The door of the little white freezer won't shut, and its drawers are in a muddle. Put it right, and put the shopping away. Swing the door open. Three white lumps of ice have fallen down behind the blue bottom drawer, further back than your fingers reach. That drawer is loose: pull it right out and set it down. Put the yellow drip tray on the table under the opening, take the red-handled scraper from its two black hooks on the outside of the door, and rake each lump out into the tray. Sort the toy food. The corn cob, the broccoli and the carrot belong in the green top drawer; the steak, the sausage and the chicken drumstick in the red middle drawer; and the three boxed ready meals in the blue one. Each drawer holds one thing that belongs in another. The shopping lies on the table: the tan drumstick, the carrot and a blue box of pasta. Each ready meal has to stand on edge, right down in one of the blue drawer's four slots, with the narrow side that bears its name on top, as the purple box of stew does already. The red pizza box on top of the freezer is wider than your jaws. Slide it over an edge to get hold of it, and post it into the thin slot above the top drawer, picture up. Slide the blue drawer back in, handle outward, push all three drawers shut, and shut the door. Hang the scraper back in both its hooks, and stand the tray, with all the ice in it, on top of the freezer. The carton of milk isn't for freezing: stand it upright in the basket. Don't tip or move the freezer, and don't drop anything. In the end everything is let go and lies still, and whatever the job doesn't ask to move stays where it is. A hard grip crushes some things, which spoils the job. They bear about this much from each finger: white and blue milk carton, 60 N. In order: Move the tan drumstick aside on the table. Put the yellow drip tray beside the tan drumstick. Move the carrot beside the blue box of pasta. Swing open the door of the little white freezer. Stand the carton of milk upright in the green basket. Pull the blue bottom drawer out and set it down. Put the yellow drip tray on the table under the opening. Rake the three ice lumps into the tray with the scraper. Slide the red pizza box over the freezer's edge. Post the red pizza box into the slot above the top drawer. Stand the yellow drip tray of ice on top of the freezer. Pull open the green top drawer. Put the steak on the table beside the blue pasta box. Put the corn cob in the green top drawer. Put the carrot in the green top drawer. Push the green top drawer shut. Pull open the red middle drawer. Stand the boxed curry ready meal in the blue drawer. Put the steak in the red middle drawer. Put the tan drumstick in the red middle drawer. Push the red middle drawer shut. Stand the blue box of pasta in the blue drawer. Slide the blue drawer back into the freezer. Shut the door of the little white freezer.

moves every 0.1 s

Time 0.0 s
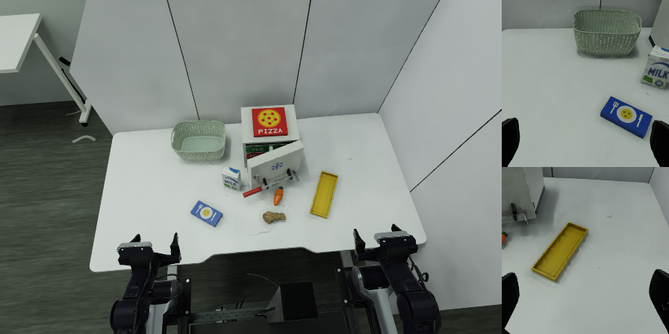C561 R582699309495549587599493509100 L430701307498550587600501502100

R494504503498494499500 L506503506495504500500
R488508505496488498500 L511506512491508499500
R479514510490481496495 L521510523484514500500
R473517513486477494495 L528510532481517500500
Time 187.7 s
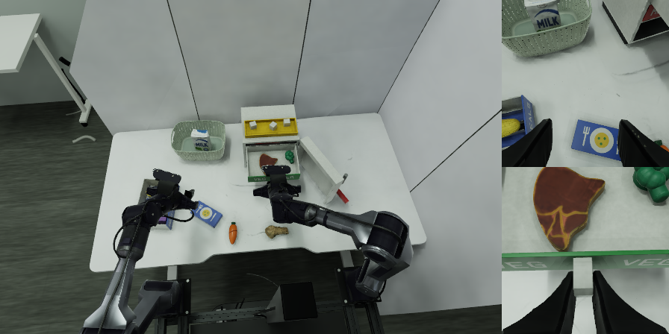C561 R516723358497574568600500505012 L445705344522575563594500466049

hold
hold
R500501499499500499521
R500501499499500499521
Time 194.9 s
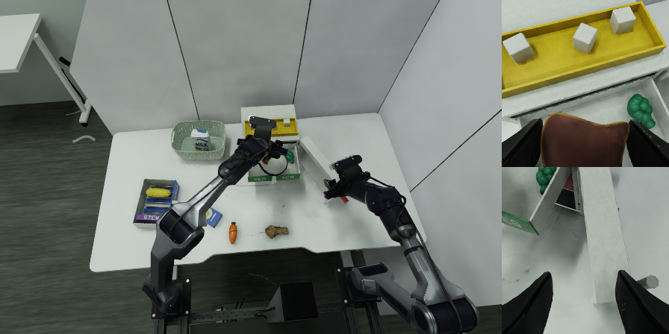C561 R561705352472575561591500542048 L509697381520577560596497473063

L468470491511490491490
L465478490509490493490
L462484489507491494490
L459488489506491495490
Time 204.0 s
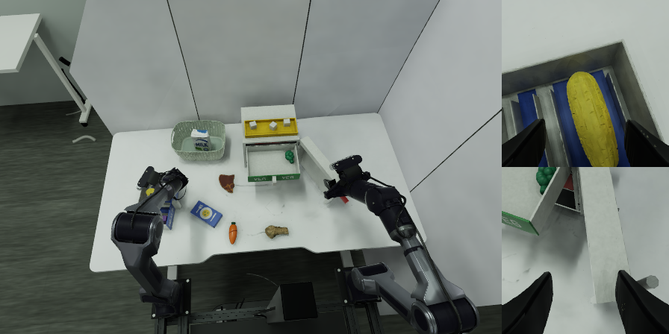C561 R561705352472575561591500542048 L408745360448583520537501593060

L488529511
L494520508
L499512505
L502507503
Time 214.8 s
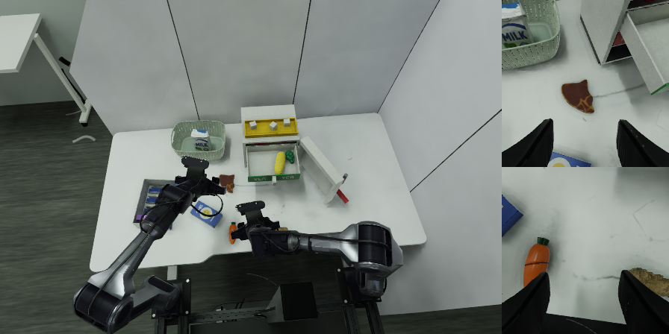C561 R494733324488587547598502521052 L462703352523575562595494470048

R447532478495506497500 L440503475503504505500
R458527481496505497500 L453505478502504504500
R468522484497504497500 L464506481500503504500
R484513490498503497500 L481507487498503502500
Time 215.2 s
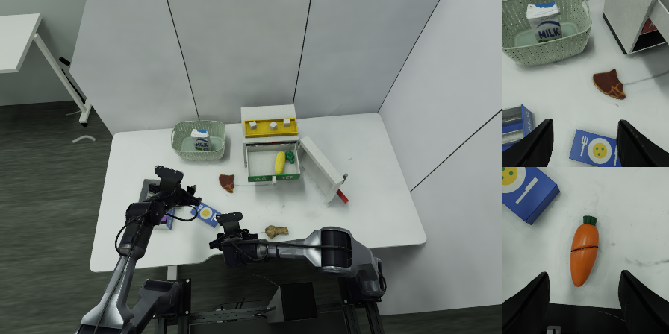C561 R480742318491590543599502516052 L446702346521572566595501468048

R495506495499502497500 L492508491497502501500
R501502498 L499509494497501500500
R502501498 L500509495496500499500
R502502499 L500508496496500499500
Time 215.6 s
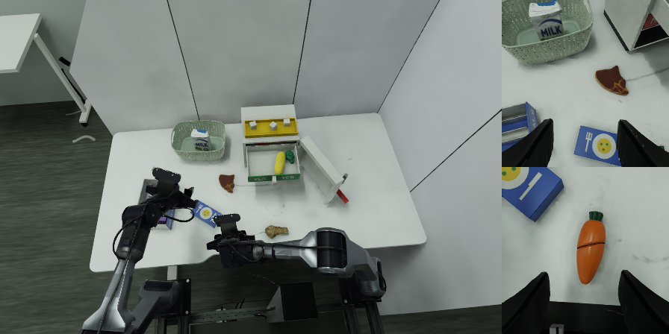C561 R478742317492590542599502515052 L445702345522572565594502467048

R503502499 L500507496497500499500
R502502498 L501507497497500499500
L501505498
L500503499
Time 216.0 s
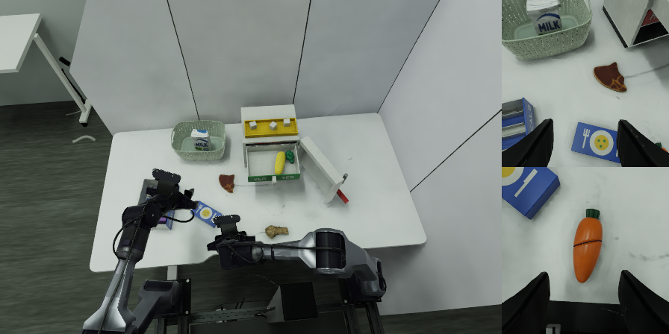C561 R479743317494590543599500515052 L445703344522574564594500467048

L500502500
hold
hold
R500508507501507501500
R500517514501514501500
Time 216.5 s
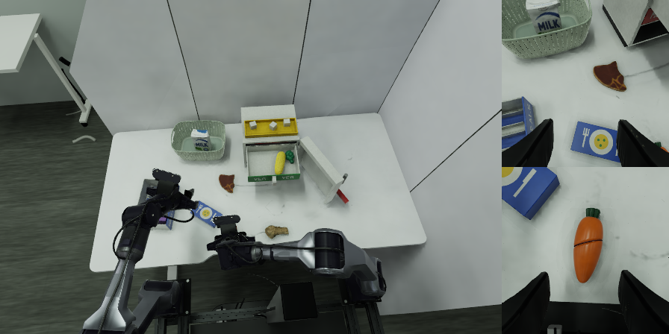C561 R479744317495590543599500511052 L445704344522574564594500467048

R500527520500516501495
R501533525500515500495
R502533525501510500500
R501531523501505501500
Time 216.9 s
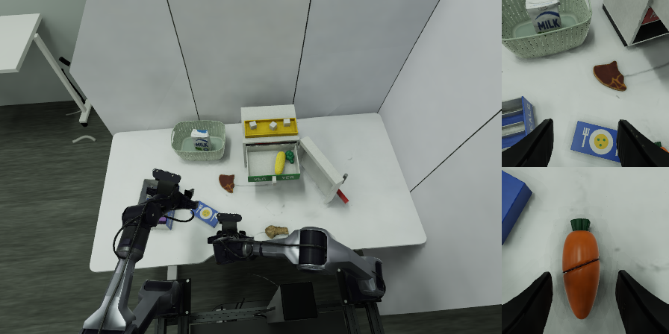C561 R479755323503590543600499496048 L445704344522574564594500467048

R499518515
R498508510
R500502505
R501501504
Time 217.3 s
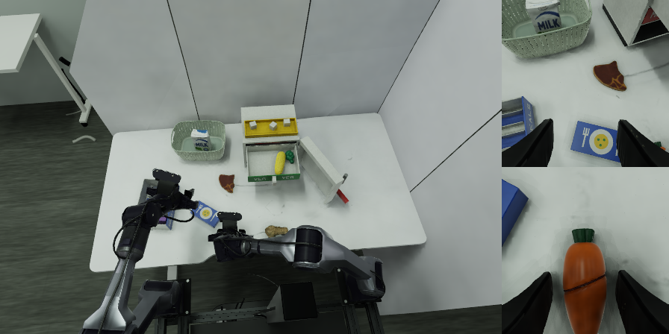C561 R479758325502590543600500496048 L445704344522574564594500467048

R501501504
R501501504
R501501503500500500460
R501501502500500500460
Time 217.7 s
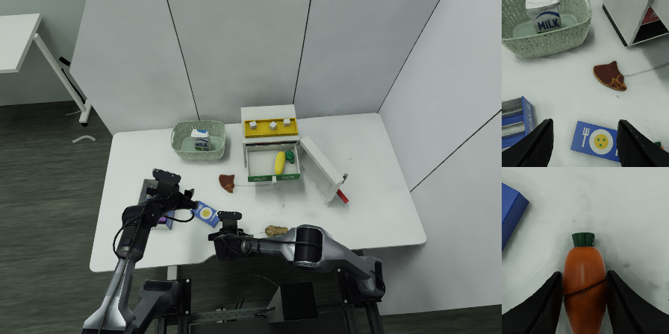C561 R479758325501590544600501496031 L445704344522574564594500467048

R501501501500500500468
R501500501500499500472
R501500500500500500472
R501500500500500500472
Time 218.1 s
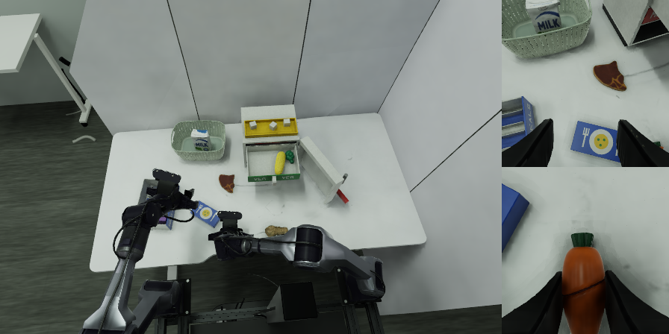C561 R479758326501590544600501496029 L445704344522574564594500467048

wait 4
R501485500
R501471500
R504455511499498500490
R504444522498496502490
R506440535498494504490
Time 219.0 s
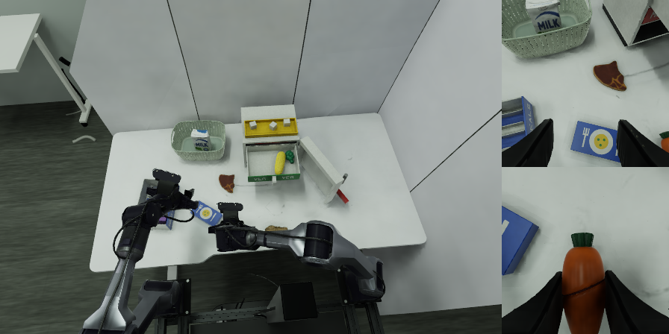C561 R480746331500590543600501498029 L445704344522574564594500467048

R508441542499493505490
R509443544500491505490
R508443544501490505490
R508442544503488506490
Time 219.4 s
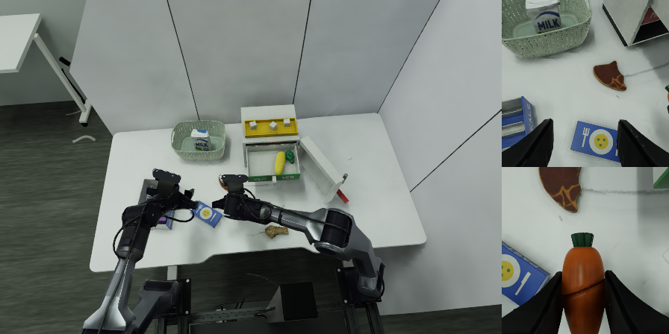C561 R483729346491590542600506507029 L445704344522574564594500467048

R508442544504488506490
R509442544506487506490
R509442544507487505490
R514453538506486502490
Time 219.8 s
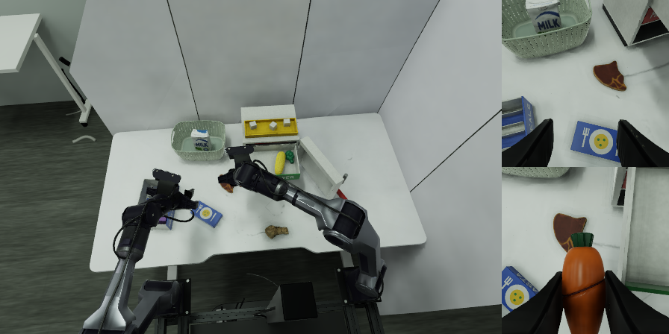C561 R487713363482587545598510520029 L445704344522574564594500467048

R518463532505486500490
R521471529504486498490
R525487521502487496490
R529500515499488494490
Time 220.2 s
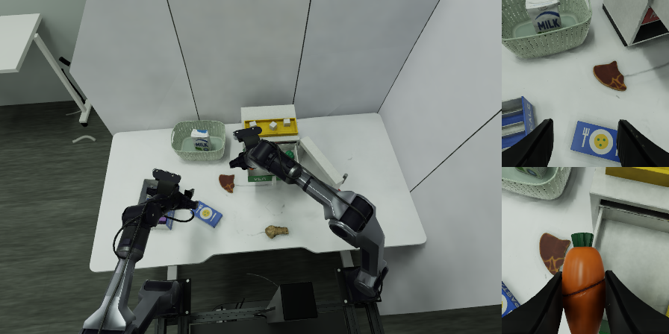C561 R494707372479587545595507531029 L445704344522574564594500467048

R531509510498489492490
R520517506498491495490
R510520503499494498490
R501518501500496501490
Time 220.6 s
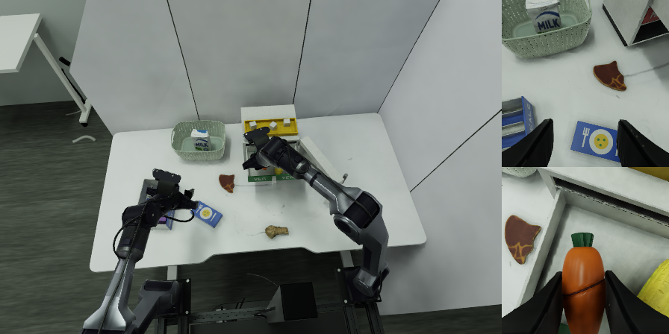C561 R505715375484591539592499540029 L445704344522574564594500467048

R496509501501497502490
R494506501502498502490
R494505502502498503490
R494506501502499503490
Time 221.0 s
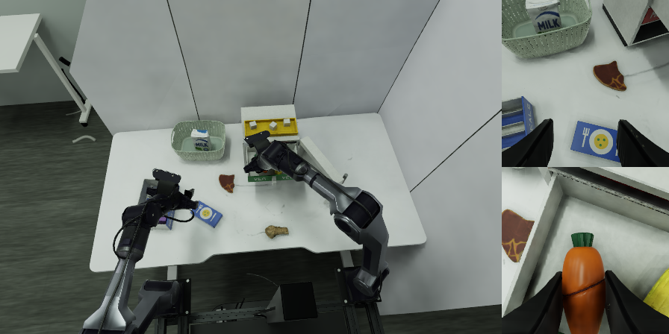C561 R505720375483591539591499541029 L445704344522574564594500467048

R494505502502499502490
R494503502
R495503502
R495505502
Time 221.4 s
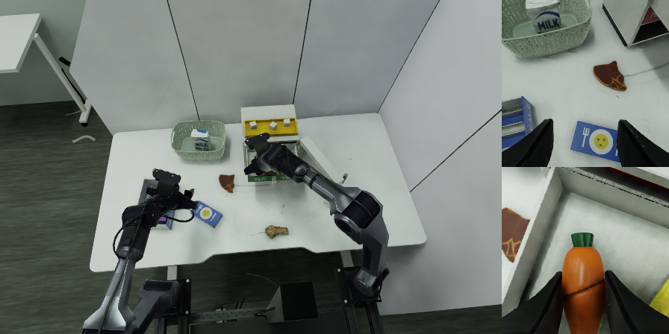C561 R505722375483590539591500542029 L445704344522574564594500467048

R495505502
R495502502
R495499502
R495498502
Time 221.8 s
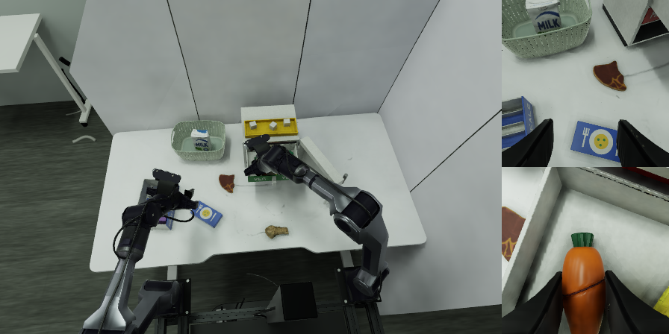C561 R505724375482590539591500542029 L445704344522574564594500467048

R495498502
R495498502501500502514
R495498502501500501509
R496498501501500501506
R497498501
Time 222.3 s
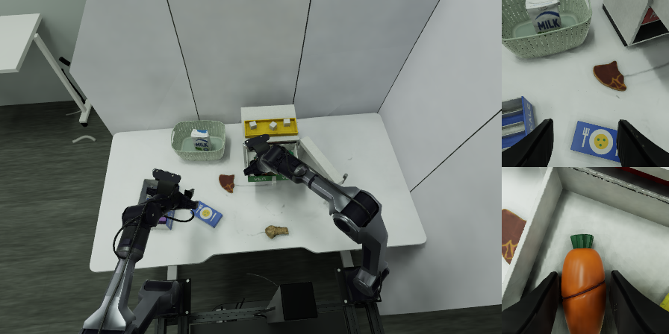C561 R504724375482590540591500541038 L445704344522574564594500467048

R498497501
R499498501
R499498500
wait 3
R500486499
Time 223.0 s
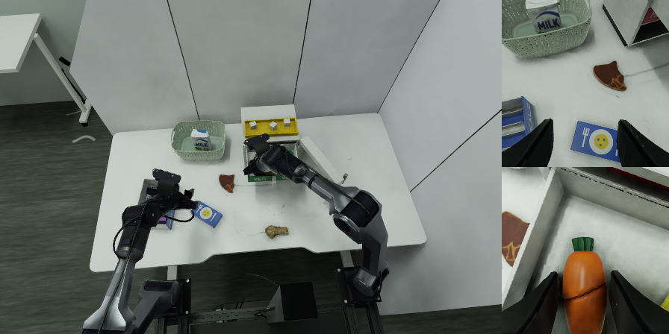C561 R504723376481590540591500541038 L445704344522574564594500467048

R500473499
R503465495501504500494
R505461489502509500494
R511474473506517500484
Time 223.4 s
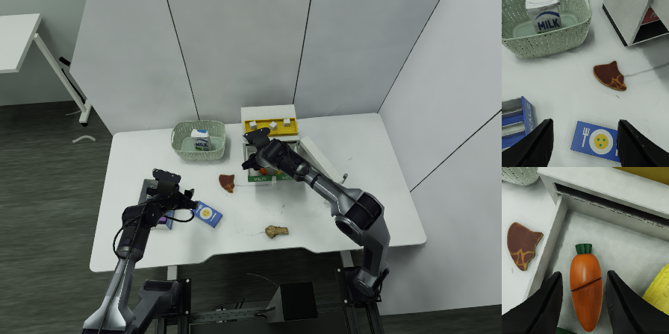C561 R504713375483588544593500536029 L445704344522574564594500467048

R518487461509523501487
R524501449511522502484
R526507444513519504489
R523520450513514504492
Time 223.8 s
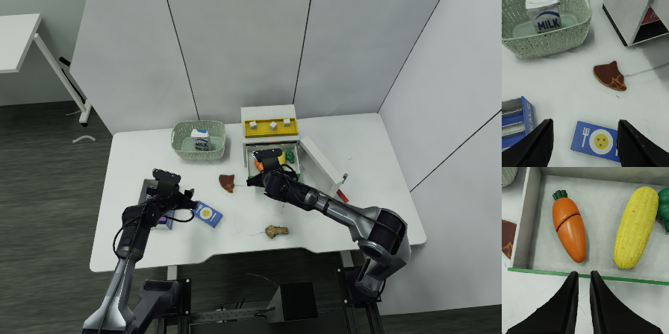C561 R512712358493581558599498514007 L445704344522574564594500467048

R519530457512511504500
R514534472509508502496
R510531483506506501500
R506518493503503500500
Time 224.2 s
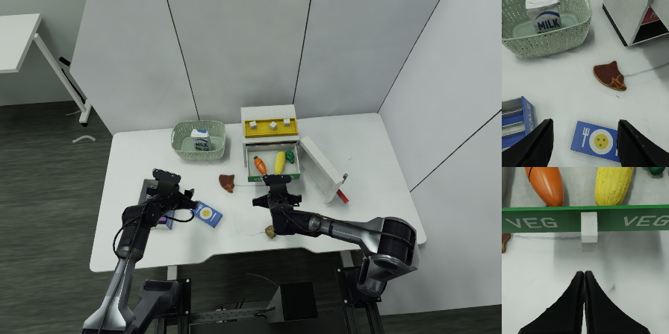C561 R516721349496575566600501505000 L445704344522574564594500467048

R504510497
R503505509
R504505520
R504503533
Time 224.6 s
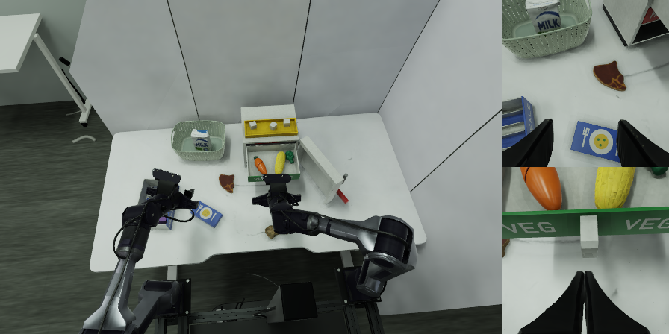C561 R515723352496574567600502504000 L445704344522574564594500467048

R504502541
R503501546
R503501549500500498500
R503501549
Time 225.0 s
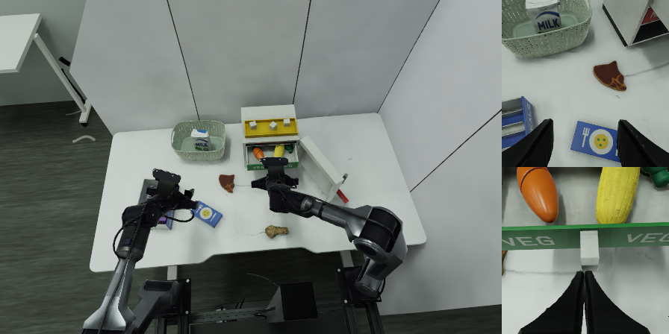C561 R515723367496574567600501504000 L445704344522574564594500467048

R503500548
R503501540
R503501533500500500500
R503501527
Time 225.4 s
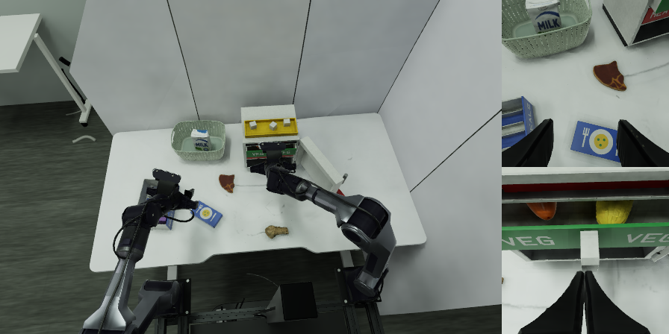C561 R514723380496574567600501504000 L445704344522574564594500467048

R503501524
R503501516
R503501509
R503501504
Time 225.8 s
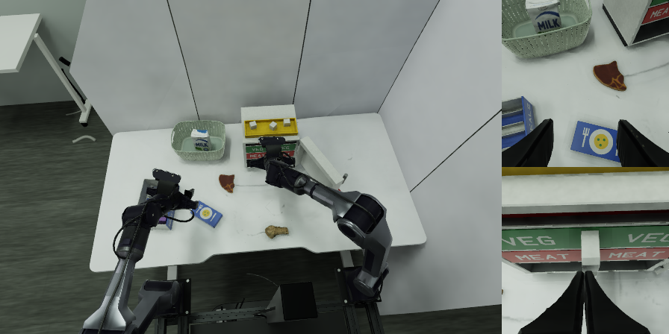C561 R514723384496574567600501505000 L445704344522574564594500467048

R504501504
R504501504
R504501504
R504501504
R504501504
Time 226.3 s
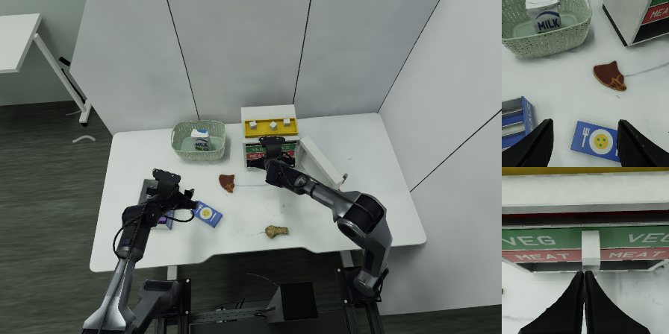C561 R514723384496574567600501505000 L445704344522574564594500467048

R504501504
R504501504
R504501504
R504501504
R504501504
R504502494501501499514
R505503485501501499508
R505509489500501499530
